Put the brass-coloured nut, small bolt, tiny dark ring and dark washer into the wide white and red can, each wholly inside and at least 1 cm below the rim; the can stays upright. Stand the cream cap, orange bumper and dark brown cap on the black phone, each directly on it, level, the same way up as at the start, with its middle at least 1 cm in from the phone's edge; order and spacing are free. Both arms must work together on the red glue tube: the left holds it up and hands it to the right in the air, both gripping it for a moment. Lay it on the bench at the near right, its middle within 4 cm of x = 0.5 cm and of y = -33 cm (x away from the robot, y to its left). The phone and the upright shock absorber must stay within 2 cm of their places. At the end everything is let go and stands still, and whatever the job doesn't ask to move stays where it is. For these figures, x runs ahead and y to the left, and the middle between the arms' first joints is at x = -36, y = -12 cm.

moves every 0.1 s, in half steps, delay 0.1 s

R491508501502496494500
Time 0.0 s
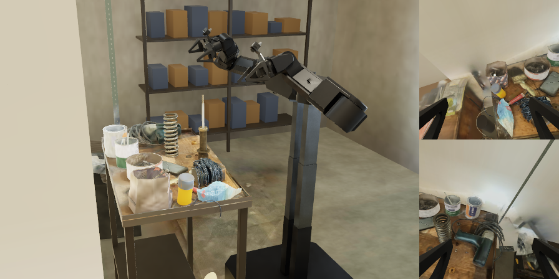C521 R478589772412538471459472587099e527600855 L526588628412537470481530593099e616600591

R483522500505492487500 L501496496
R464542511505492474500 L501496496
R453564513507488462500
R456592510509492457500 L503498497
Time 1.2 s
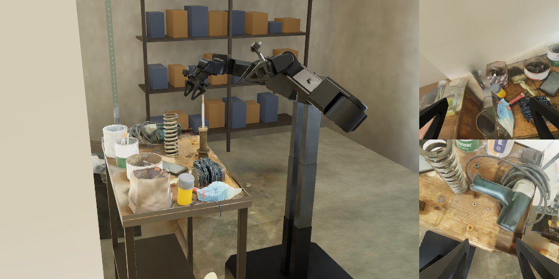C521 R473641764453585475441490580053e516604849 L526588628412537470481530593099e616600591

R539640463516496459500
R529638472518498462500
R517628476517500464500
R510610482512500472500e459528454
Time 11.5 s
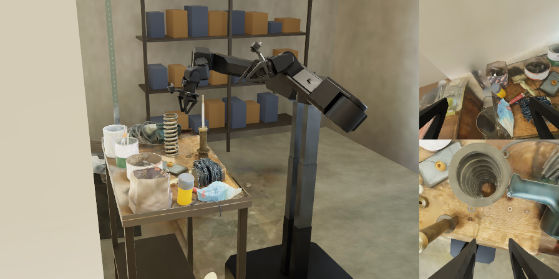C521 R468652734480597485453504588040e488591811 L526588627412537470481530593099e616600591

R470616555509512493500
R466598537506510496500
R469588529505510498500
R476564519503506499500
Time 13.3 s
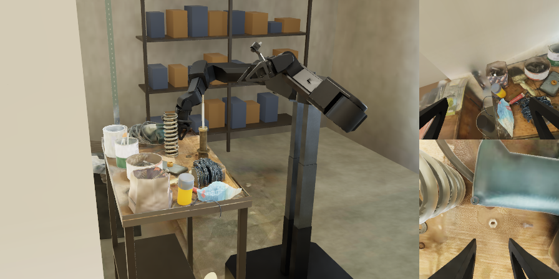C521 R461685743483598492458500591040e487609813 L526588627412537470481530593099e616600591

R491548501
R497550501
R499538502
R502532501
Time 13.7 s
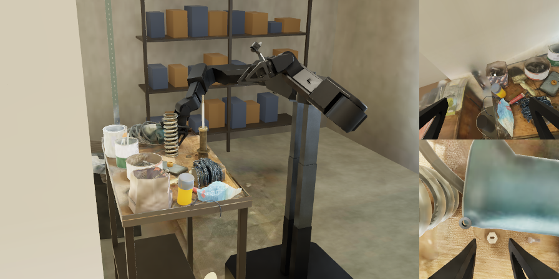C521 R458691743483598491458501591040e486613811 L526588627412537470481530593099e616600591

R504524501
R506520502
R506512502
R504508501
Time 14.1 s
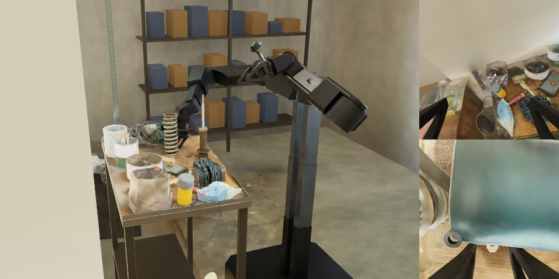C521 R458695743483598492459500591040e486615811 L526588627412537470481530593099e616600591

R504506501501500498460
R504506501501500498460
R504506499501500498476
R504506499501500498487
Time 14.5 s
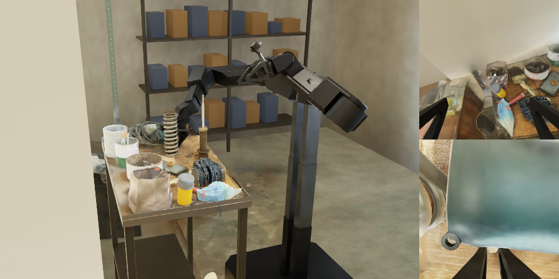C521 R458696743483598492459500591013e486615811 L526588627412537470481530593099e616600591

R506506500501500498487
R504506499501500498487
R504486499
R504468499
R498426506497498501490
R490390511493494502490
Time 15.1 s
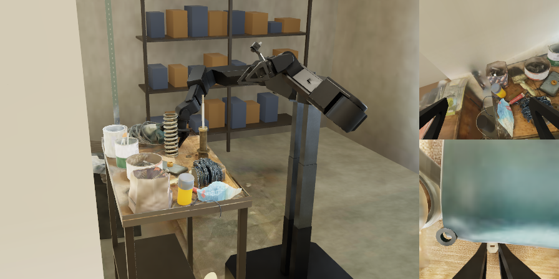C521 R460695744486599494459500591013e486614812 L526588627412537470481530593099e616600591

R461364520483490505490
R443364529480488503490
R419378508482492504490
R392386481485496507490
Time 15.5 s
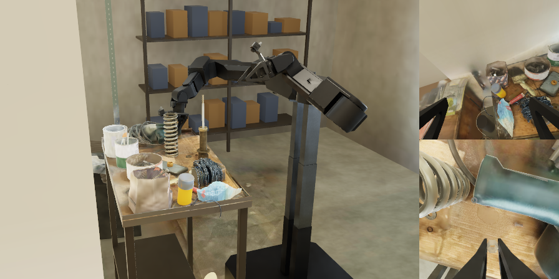C521 R458677746491599485449508586013e490604819 L526588627412537470481530593099e616600591

R386402445487496508490
R387410418488496509490e465478420
R402430398492496510490
R410444388493500513490
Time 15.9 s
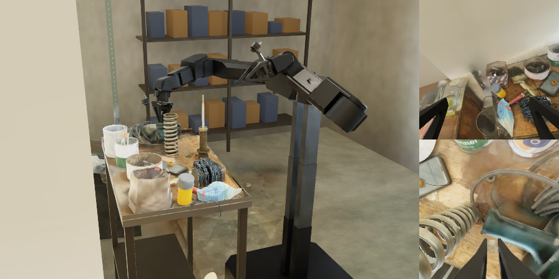C521 R438661734492597477443514581013e486599808 L526588627412537470481530593099e616600591

R434464379494500511490
R448474371493500513490
R469492370493498513490
R486510372496498511490
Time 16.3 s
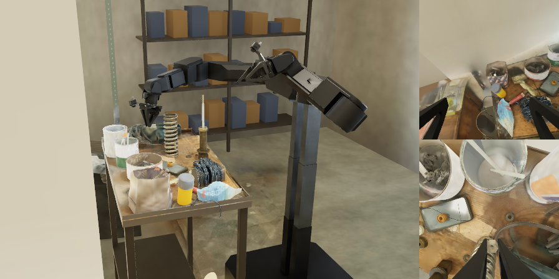C521 R429658712487596474440513579013e480599787 L526588627412537470481530593099e616600591

R503532378497498508490
R509546378497498508490
R513552384497498508490
R514554388497500508490
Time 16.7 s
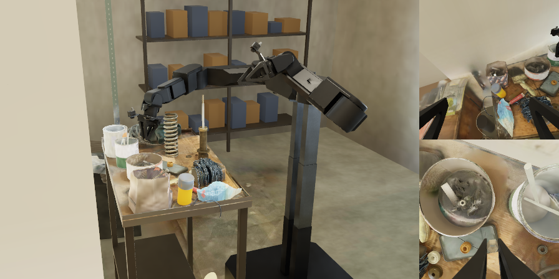C521 R430665681481594471436511576013e480605760 L526588627412537470481530593099e616600591

R512554411500502506490
R509556431501502504490
R497546465
R489538490
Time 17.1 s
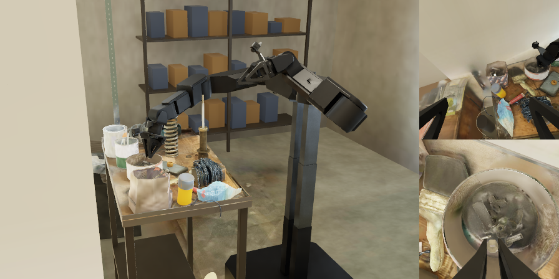C521 R435677662479593469434510574013e485612741 L526588627412537470481530593099e616600591

R484522503
R483514511
R490502505
R496496501
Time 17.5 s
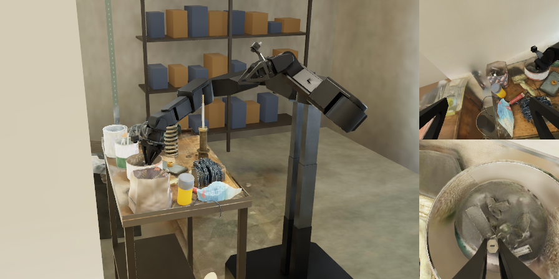C521 R433683662478593470436509576013e487616737 L526588627412537470481530593099e616600591

R496492501e498502506
R495492502
R501494498
R498492499
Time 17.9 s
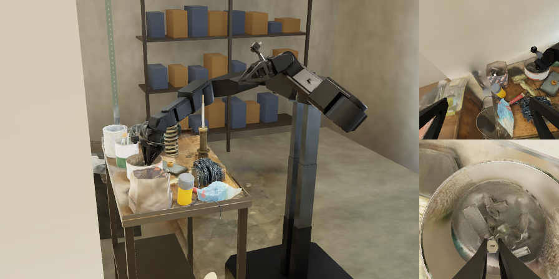C521 R433684662477593471435507576013e487617737 L526588627412537470481530593099e616600591

R496492501
R495492502
R496492501
R496492499
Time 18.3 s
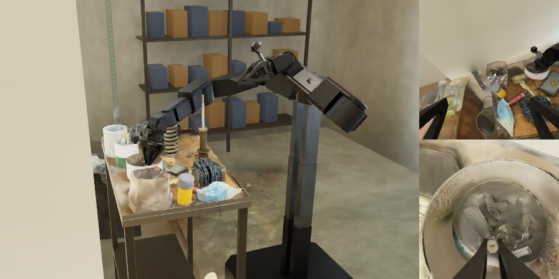C521 R433684662477593471435508576013e487617737 L526588627412537470481530593099e616600591

R498496499
hold
R498498499499500502514
R498498499499500502512
R500496500500498500510
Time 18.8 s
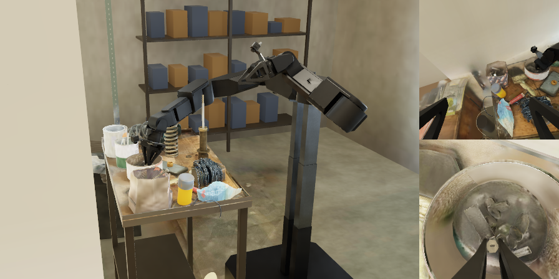C521 R433684662477593470435508576018e487617737 L526588627412537470481530593099e616600591

R499496502
R497482501
R497468503
R497438508501498503500
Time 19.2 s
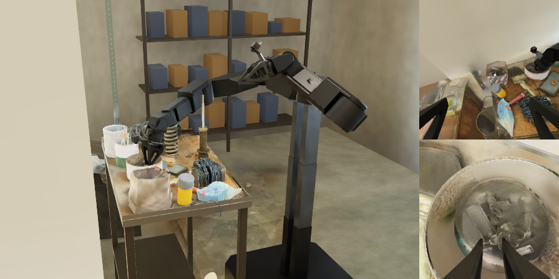C521 R434683662478593471435508575023e487616738 L526588627412537470481530593099e616600591

R500412513501496504500
R516392538506484508500
R536388561513472507500
R548394580516464510500
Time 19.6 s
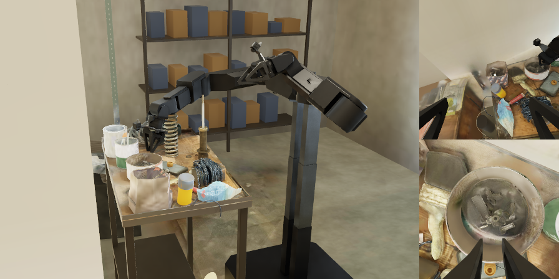C521 R436668668479594473431505572023e483607747 L526588627412537470481530593099e616600591

R552404586519464513500
R562418594519462511500
R561424598518462510500
R557432609515466512500
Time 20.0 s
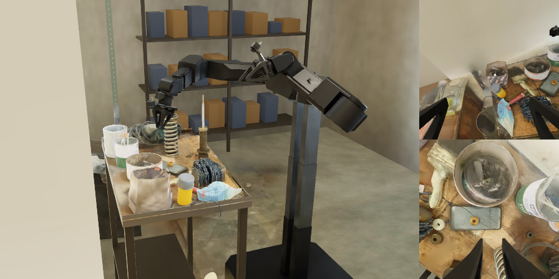C521 R445651684479595479417493556023e481593766 L526588627412537470481530593099e616600591

R551436613512468513500
R553452620513466511500
R547460625513466511500e543442619
R543488630516464508500e547450612
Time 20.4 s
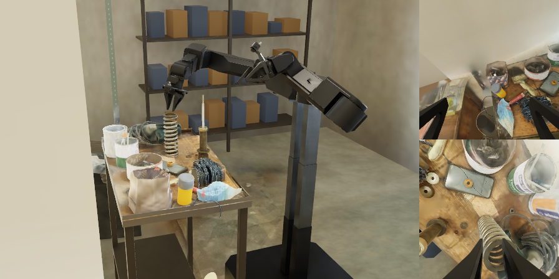C521 R456637709475596484406481530023e485582793 L526588627412537470481530593099e616600591

R536502633521464507500
R526544619527466503500
R515572607532466501500
R508594586535466497500e504506514
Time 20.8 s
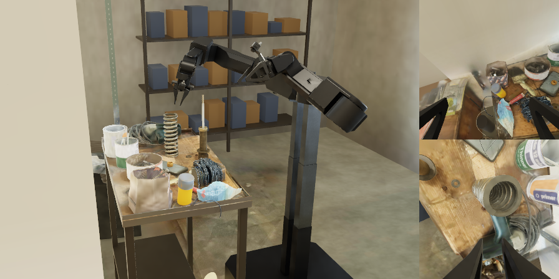C521 R461640734473596493404473499023e492578812 L526588627412537470481530593099e616600591

R502610573535470496500e491516495
R493622568535474496500
R492630554528478493500
R485622548522488493500
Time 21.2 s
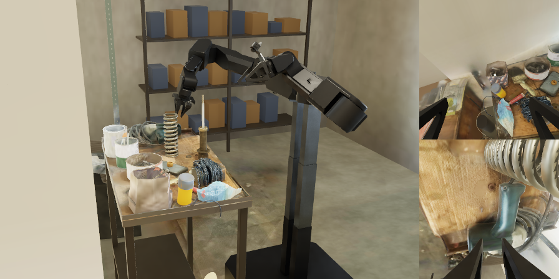C521 R460660748471595509408475469023e491582812 L526588627412537470481530593099e616600591

R486608535517494493500
R485576518510496497500e482560491
R490558511e489556500
R494546504
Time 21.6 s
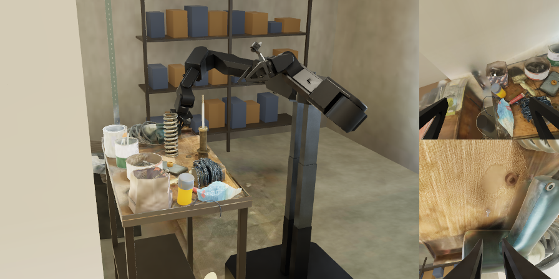C521 R458679754473595517410481461023e487592810 L526588627412537470481530593099e616600591

R487534512
R490522509
R499516508
R501508503
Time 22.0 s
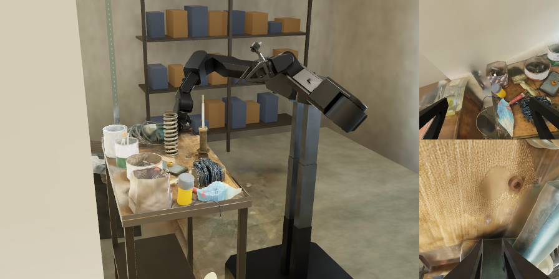C521 R456684755473595517410481461023e486596810 L526588627412537470481530593099e616600591

R501508503
R501508503
R501508503
R501506504
R499504502
hold
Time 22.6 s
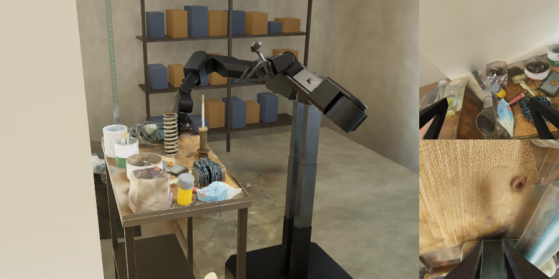C521 R456685755474595517409482462023e486597810 L526588627412537470481530593099e616600591

hold
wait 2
R499518502500502500500
R495534502
R494544506
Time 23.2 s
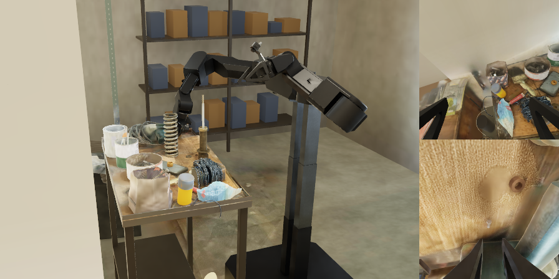C521 R456687756474595517409481463023e486598809 L526588627412537470481530593099e616600591

R489542507e495538496
R492532499e497534497
R499526496
R498514495
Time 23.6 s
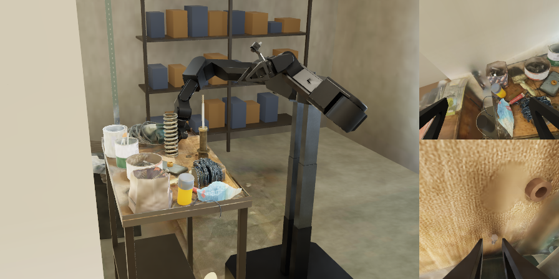C521 R455695758475595518409482464023e485604809 L526588627412537470481530593099e616600591

R499514496
R501514496
R503514497
R503512497501500498475
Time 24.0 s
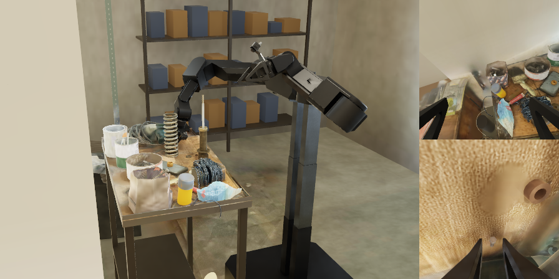C521 R454695757474595517409481463025e485605809 L526588627412537470481530593099e616600591

R503512497501500498475
R506510500503500499490e499514497
R507508498503500499494
R508510496501500498494
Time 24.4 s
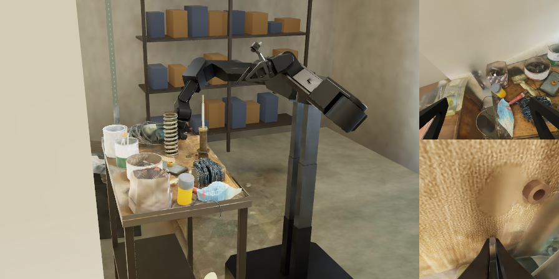C521 R454695757473595517409481464007e485606810 L526588627412537470481530593099e616600591

R505506498500498500494
R505506498
R507506498
R507506498
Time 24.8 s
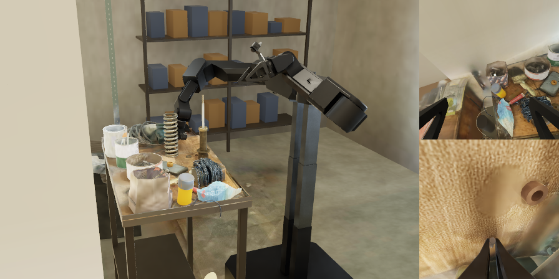C521 R454695757473595517409480464007e485606810 L526588627412537470481530593099e616600591

R506506500
R506506500
R504506499
R504506499
R506506500
R506488500
R504468499
R502432494491496501494
R493398491485492507494
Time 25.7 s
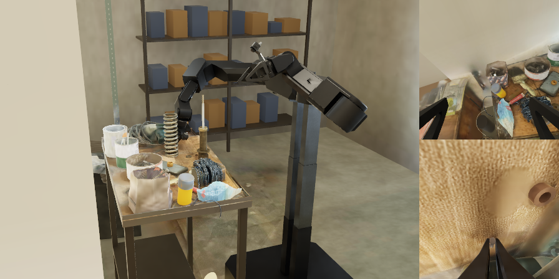C521 R456695757476595518409484463007e486605811 L526588627412537470481530593099e616600591

R476364489471488515494
R473352474459482520494
R459354465461486520494
R449360452464490517494
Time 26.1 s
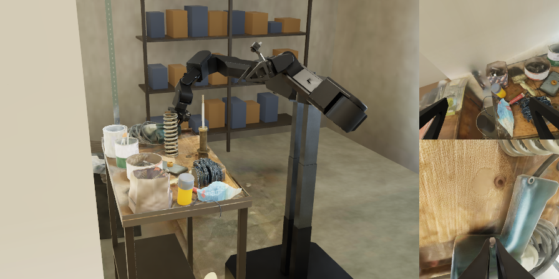C521 R454673754470595496413471459007e491596820 L526588627412537470481530593099e616600591

R430376429474496514494
R411390420483504513494
R410414394488506509494
R414428389492508506494
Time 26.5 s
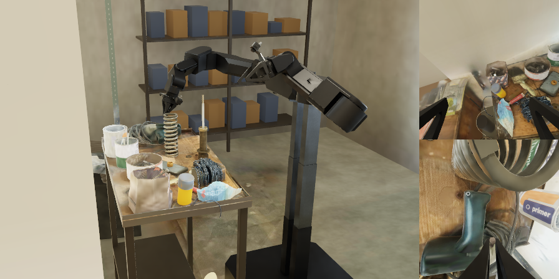C521 R442655741465592480416460463007e491590815 L526588627412537470481530593099e616600591

R421450381494510506494
R429464375493512508494
R448488371493510508494
R464510368492508506494
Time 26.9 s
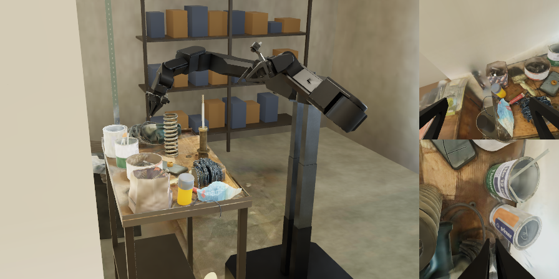C521 R429648716461590479416456469007e483588791 L526588627412537470481530593099e616600591

R481540373492504504494
R486548376494504504494
R496550380492504506494
R496550380491504507494
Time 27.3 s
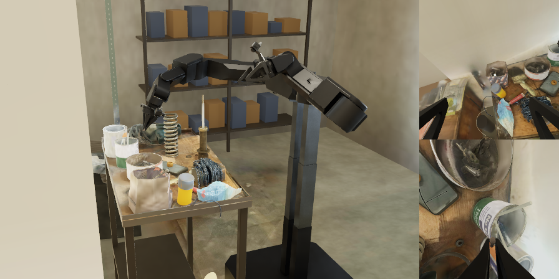C521 R426656693459588475416453473007e480593770 L526588627412537470481530593099e616600591

R504562387492502506494
R502566391493502508494
R504564417494502504494
R500560439496504505494
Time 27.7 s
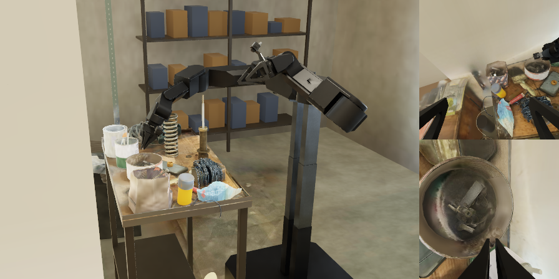C521 R428670666455583468418447478007e484604746 L526588627412537470481530593099e616600591

R491546471498504506494
R488534492
R487518500
R489510500
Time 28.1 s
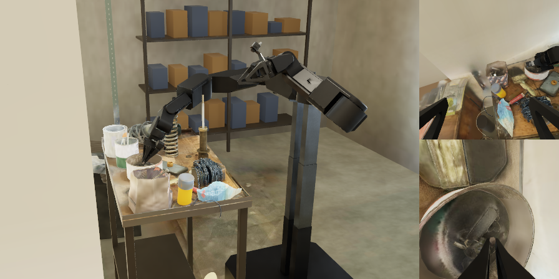C521 R429680660454582467418446480007e487611736 L526588627412537470481530593099e616600591

R498502495
R499498496
R497494497
R497492497
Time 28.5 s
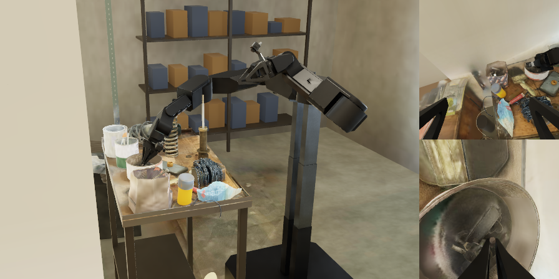C521 R428683660454582467418446480007e488612735 L526588627412537470481530593099e616600591

R497492497
R499492496
R499492497
R496492499
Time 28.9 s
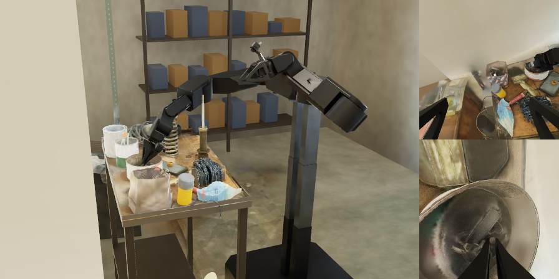C521 R428683660453582467418446480007e488612735 L526588627412537470481530593099e616600591

R498494499
R498496499
R498496499
R498496499
R498496499
R498496499
R498496499
R500496500
R498496499
hold
R498496499
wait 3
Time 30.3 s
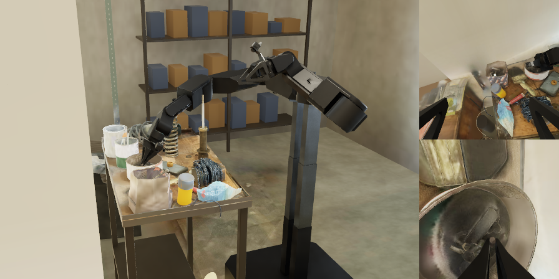C521 R428682660453582467419445480007e488612735 L526588627412537470481530593099e616600591

hold
R500500500500500500518
R500498500500500500518
R500498500500500500513
R500496500
R500484500
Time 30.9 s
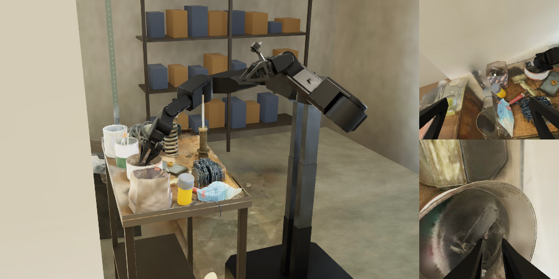C521 R428682659453582467419445480023e488612735 L526588627412537470481530593099e616600591

R502474501
R503456503
R509450505497500497500
R514448522493502491500
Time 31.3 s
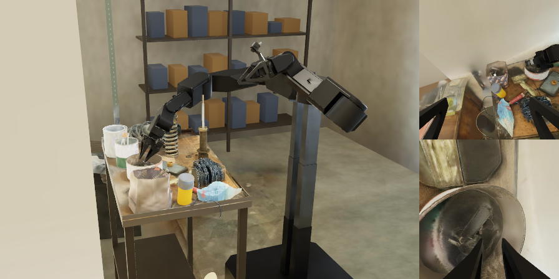C521 R428676659452582469419445479023e487608737 L526588627412537470481530593099e616600591

R521448531489502488500
R540442548484502484500
R559436557479504480500
R574434566476500477500
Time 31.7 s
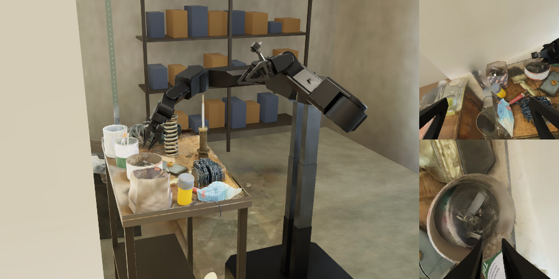C521 R432665667458584465414451488023e482604752 L526588627412537470481530593099e616600591

R583434572477500475500
R592434577477500475500
R592434581476500477500
R593436586478500479508e515514639
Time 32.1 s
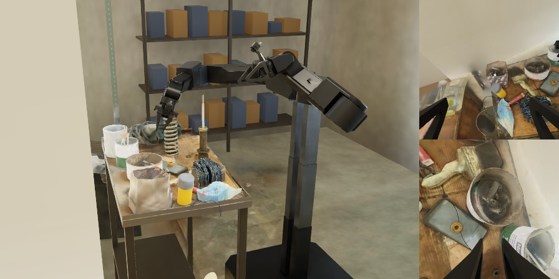C521 R446653683471583453406467500023e479602780 L526588627412537470481530593099e616600591

R593442590479500480508e524516631
R602460591479502480509
R603482600486504480506
R603512593488502481506
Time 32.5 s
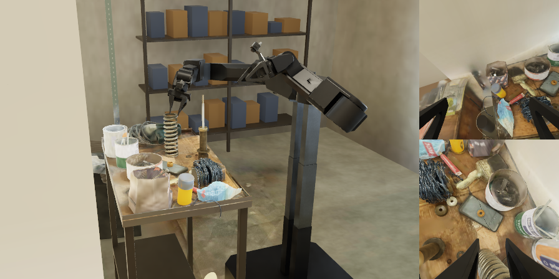C521 R459640698477579443403478509032e483603802 L526588627412537470481530593099e616600591

R591526585488506485500
R585568572491510484500
R576594561492510487500
R568624547496512486500
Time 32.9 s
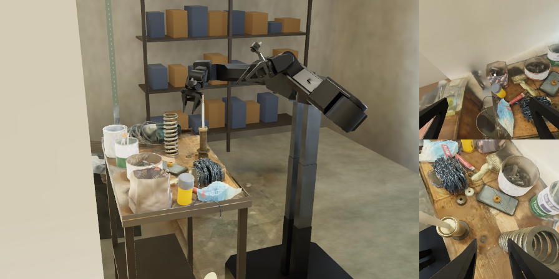C521 R475645715479574436402489519037e492609823 L526588627412537470481530593099e616600591

R556636541498514487500
R551642529501512485500
R540638525501514485500
R531616513500510487500
